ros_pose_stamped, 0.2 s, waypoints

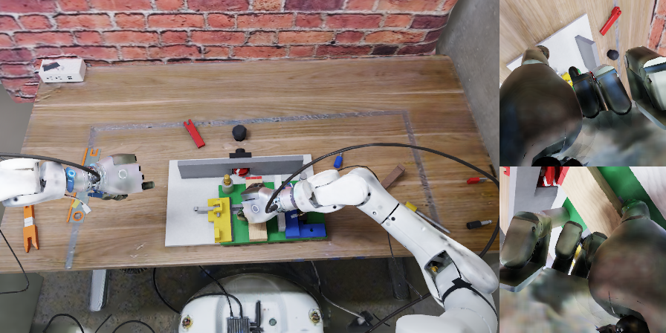R 462 -21 49, 26 1 -97, 2 -100 -1, 49, tips 39 -132 243, 40 -193 243, 32 -140 150, 53 -143 142, 67 -149 120. L 456 286 206, 25 5 -97, 42 -91 6, 40, tips -9 141 240, -8 192 238, 4 149 142, 22 154 132, 41 162 118. Camera 0 22 1123, 48 -2 -88, -5 -100 0
right_pose: {position: {x: 0.4622, y: -0.0211, z: 0.0490}, orientation: {x: -0.992, y: -0.007, z: -0.130, w: 0.006}}
right_gripper: {position: 0.0493}
right_thumb: {thumb_x: 0.0385, thumb_y: -0.1317, thumb_z: 0.2426}
right_index: {index_x: 0.0399, index_y: -0.1930, index_z: 0.2433}
right_middle: {middle_x: 0.0316, middle_y: -0.1403, middle_z: 0.1500}
right_ring: {ring_x: 0.0532, ring_y: -0.1434, ring_z: 0.1423}
right_little: {little_x: 0.0670, little_y: -0.1492, little_z: 0.1197}
left_pose: {position: {x: 0.4557, y: 0.2860, z: 0.2065}, orientation: {x: 0.968, y: 0.216, z: 0.129, w: 0.004}}
left_gripper: {position: 0.0403}
left_thumb: {thumb_x: -0.0089, thumb_y: 0.1413, thumb_z: 0.2395}
left_index: {index_x: -0.0081, index_y: 0.1921, index_z: 0.2375}
left_middle: {middle_x: 0.0041, middle_y: 0.1491, middle_z: 0.1420}
left_ring: {ring_x: 0.0221, ring_y: 0.1535, ring_z: 0.1324}
left_little: {little_x: 0.0408, little_y: 0.1621, little_z: 0.1180}

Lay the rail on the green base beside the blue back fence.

right_gripper: {position: 0.0547}
right_thumb: {thumb_x: 0.0381, thumb_y: -0.1304, thumb_z: 0.2429}
right_index: {index_x: 0.0398, index_y: -0.1936, index_z: 0.2434}
left_pose: {position: {x: 0.4557, y: 0.2859, z: 0.2065}, orientation: {x: 0.968, y: 0.216, z: 0.129, w: 0.004}}
left_gripper: {position: 0.0430}
left_thumb: {thumb_x: -0.0088, thumb_y: 0.1417, thumb_z: 0.2394}
left_index: {index_x: -0.0078, index_y: 0.1913, index_z: 0.2374}
left_ring: {ring_x: 0.0221, ring_y: 0.1535, ring_z: 0.1325}
